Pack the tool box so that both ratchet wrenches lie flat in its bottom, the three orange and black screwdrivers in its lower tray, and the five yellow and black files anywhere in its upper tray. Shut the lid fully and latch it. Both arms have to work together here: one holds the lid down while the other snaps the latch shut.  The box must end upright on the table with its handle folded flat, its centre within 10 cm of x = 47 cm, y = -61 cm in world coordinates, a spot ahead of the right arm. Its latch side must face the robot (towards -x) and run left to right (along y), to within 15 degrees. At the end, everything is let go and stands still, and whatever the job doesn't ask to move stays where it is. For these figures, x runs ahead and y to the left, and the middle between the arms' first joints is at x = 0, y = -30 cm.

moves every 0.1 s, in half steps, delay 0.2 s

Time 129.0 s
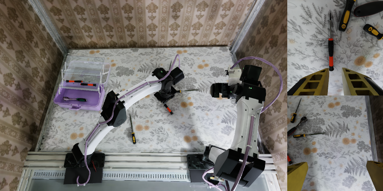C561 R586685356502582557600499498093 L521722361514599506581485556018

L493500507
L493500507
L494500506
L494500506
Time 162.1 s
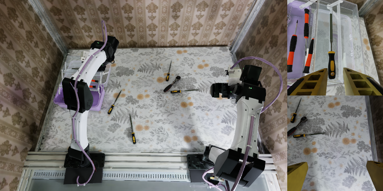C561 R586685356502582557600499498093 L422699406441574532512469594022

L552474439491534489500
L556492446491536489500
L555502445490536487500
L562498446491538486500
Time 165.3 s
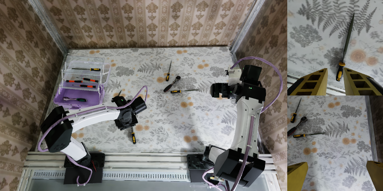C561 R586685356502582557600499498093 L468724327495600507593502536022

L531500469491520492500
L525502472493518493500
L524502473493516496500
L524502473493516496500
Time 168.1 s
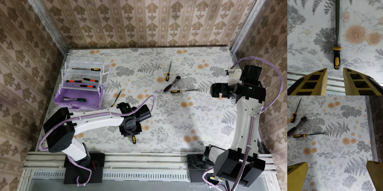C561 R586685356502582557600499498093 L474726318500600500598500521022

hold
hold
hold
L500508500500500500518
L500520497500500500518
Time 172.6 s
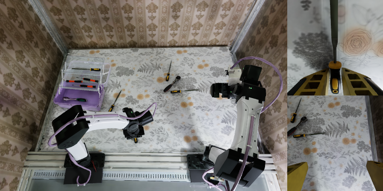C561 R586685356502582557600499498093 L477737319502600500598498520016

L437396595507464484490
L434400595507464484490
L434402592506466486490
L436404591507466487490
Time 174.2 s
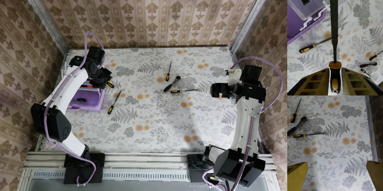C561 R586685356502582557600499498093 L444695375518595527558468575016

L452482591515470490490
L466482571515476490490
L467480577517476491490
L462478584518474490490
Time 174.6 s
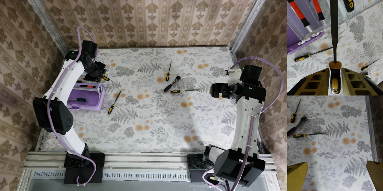C561 R586685356502582557600499498093 L437695385516594530547466581016

L454476601521470490490
L461480579520476491490
L459480578518476493490
L458478582520474491490
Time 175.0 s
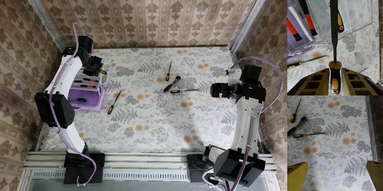C561 R586685356502582557600499498093 L432695395515592535538461584016

L448476601523470491490
L455480579518476493490
L455482579520476494490
L454482584520474494490
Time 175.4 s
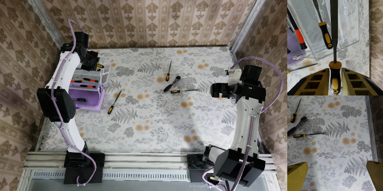C561 R586685356502582557600499498093 L427695405514590541528457586016

L450482591521472496490
L450500588520474497490
L455512574517476497490
L462514561516480498490
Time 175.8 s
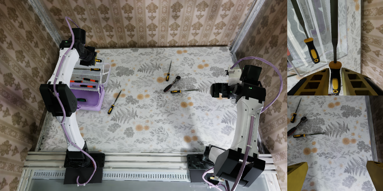C561 R586685356502582557600499498093 L423695415512588546520453586016

L468512553517484500490
L471506544518486501490
L472508537516488501490
L472516528511488503490
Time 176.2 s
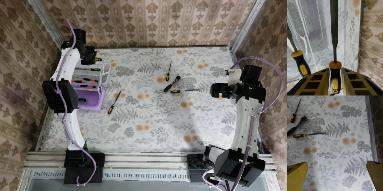C561 R586685356502582557600499498093 L421700420511587548514451586016

L472514526509490503490
L472514526509490503490
L473516524509490503490
L473520521507490504490
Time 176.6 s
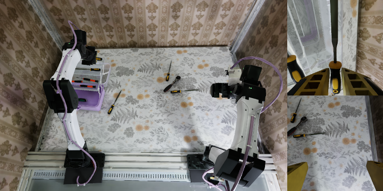C561 R586685356502582557600499498093 L421702422511586550514448585016

L472522520506490503490
L472516520506490503490
L472510520506490503490
L472506517506490503490
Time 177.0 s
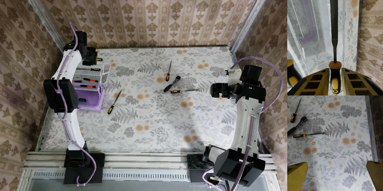C561 R586685356502582557600499498093 L421704423511586551514448584016

L472504517507490504490
L472504517507490504490
L472504517507490504490
L472504514506490503490
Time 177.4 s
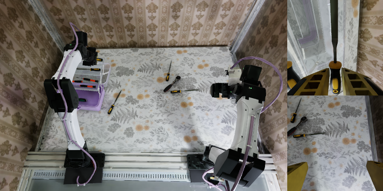C561 R586685356502582557600499498093 L421705423511586551514448584016

L472504514506490503490
L475502511506490503490
L479502510506492503490
L482502510504492501490
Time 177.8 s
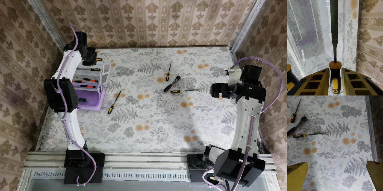C561 R586685356502582557600499498093 L420705424511585552513447584016

L482498510504492501490
L483494511506494503490
L483494511506494503490
L483494511506494503490
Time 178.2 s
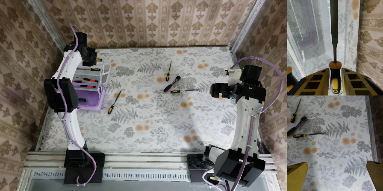C561 R586685356502582557600499498093 L420706424510585551512448584016

L483494511506494503490
L483494511506494503490
L482496510506494503490
L483496509504494501490
L486498506
L490498504
L493498504
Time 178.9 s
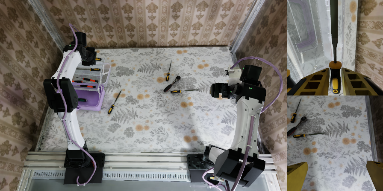C561 R586685356502582557600499498093 L419706425509584553511446584016

L494498503
L494498503
L494498503
L494498503501498501514
L494498503501498501507
L494498503501498501505
L494500503
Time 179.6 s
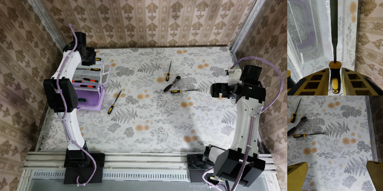C561 R586685356502582557600499498093 L418706425509584553511446584021

L494498503
L496500501
L496500501
L496500501
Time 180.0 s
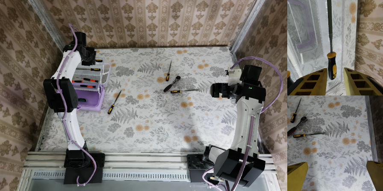C561 R586685356502582557600499498093 L418706425508584553511446583023

L496500501
L496488499
L496476496
L496446490
L496416484
L498400470499506504500
L504406453493512507500
L512440425485524513500
L522458409482534518500
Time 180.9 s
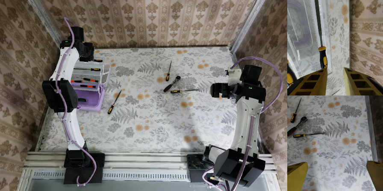C561 R586685356502582557600499498093 L418696425508583555511444582023

L530468398480544523500
L535466391482550524500
L543468391482556524500
L545472389482558524500
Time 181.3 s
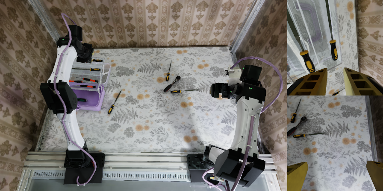C561 R586685356502582557600499498093 L419693417508588547525453585023

L543478391482560524500
L540480388480560523500
L539478389480560523500
L536478389482560521500
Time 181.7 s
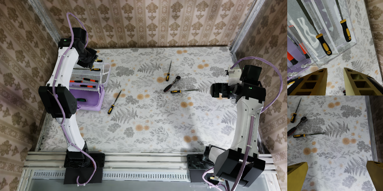C561 R586685356502582557600499498093 L425692404510593537550464579023

L535478388482560521500
L533480387480560520500
L530488392480560520500
L528496395480560517500
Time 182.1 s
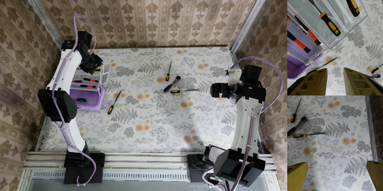C561 R586685356502582557600499498093 L430692393510596526572475565023

L522516404479560516500
L518528414479560516500
L515538422480560514500
L515542428482560513500
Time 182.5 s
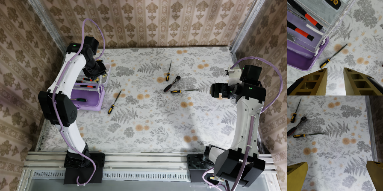C561 R586685356502582557600499498093 L435696382508599515588486546023

L515542436485562510500
L518538445487562507500
L518538450489562506500
L518542450487562504500
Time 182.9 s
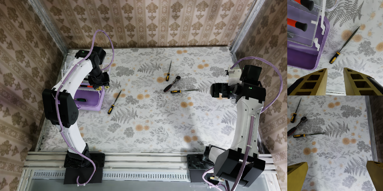C561 R586685356502582557600499498093 L437707373504600500597496522023

L517542452487560504500
L515540456487554504500
L514534463487548504500
L513530467487540504500
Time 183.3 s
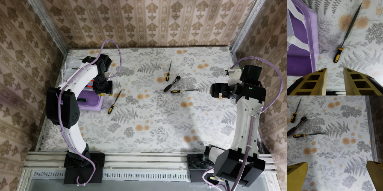C561 R586685356502582557600499498093 L439715368501600493600499496023

L508528469486534503500
L507528467486530503500
L505524466486526503500
L505520469486524503500
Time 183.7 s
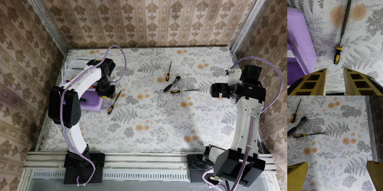C561 R586685356502582557600499498093 L441720365498600491598500480023

L504514470487520504500
L504516470487518504500
L504516467487518504500
L504516467486518503500
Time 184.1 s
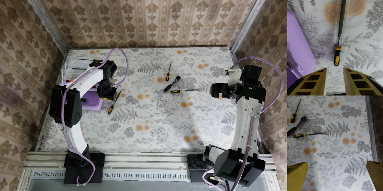C561 R586685356502582557600499498093 L441722364497599489596500473023

L501512470486516503500
L501506473489512503500
L501504473489510503500
L501502473489508503500
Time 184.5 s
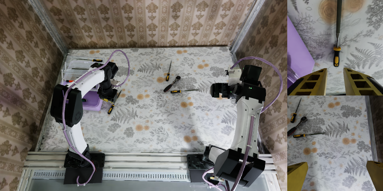C561 R586685356502582557600499498093 L442724364496599487595500468023

L501502473489508503500
L501502473489508503500
L501502473489508503500
L501502473489508503500
L500502475489506503500
L496500476492504503500
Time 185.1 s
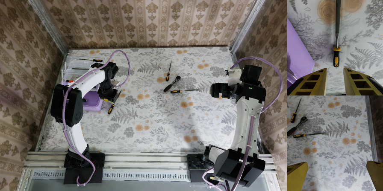C561 R586685356502582557600499498093 L442725364496599487594499467023

L494500480492502503500
L494498483493502501500
L497496486
L496496487
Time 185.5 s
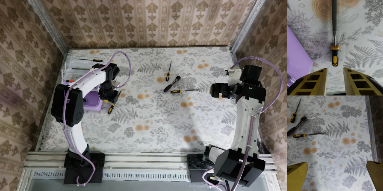C561 R586685356502582557600499498093 L443725362495599485594499465023

L497496486
L497496486
L497496486
L496496487
L496496487
L496496487
L497496489
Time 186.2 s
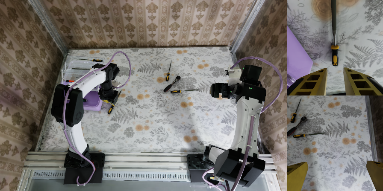C561 R586685356502582557600499498093 L442725362495599485593499464023

L497496489
L497496489
L497496489
L497496489
L497506489496498501510
L497516489496498501510
L496536490497498500506
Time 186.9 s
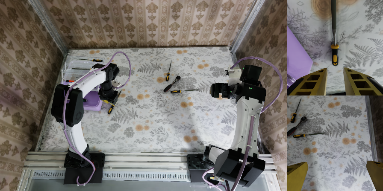C561 R586685356502582557600499498093 L442725361495599484593499464025

L499548496
L501552504
L504546513506498497500
L507538518508498497500
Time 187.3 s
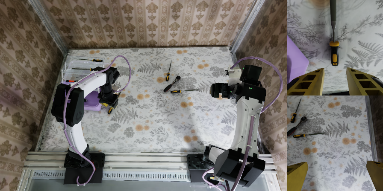C561 R586685356502582557600499498093 L441730358493598480593499464032

L507530521508498497500
L507526518508498497500
L506524517508498497500
L504520513506498497500
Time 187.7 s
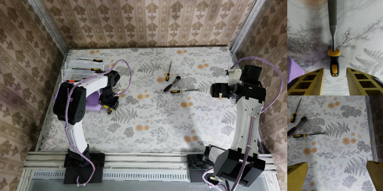C561 R586685356502582557600499498093 L441736358493598480593499464032

L503520514506498497500
L506522514506498497500
L504520513506498497500
L504514513506498497500
